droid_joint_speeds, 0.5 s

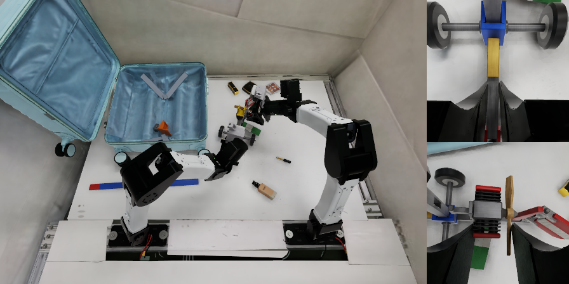R joints 11 111 76 -9 -48 -47, 455 -112 109, 34 82 -47, 94 -29 17, 47. L joints -56 112 58 15 -30 -22, 326 -35 27, 80 -27 -54, -32 -95 -1, 14. Camera -115 39 850, 51 0 -86, -1 -100 -1

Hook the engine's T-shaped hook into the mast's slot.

[0.04, -0.05, -0.08, 0.09, 0.02, 0.05, 0.99, 0.00, 0.00, 0.00, 0.00, 0.00, 0.00, 1.00]
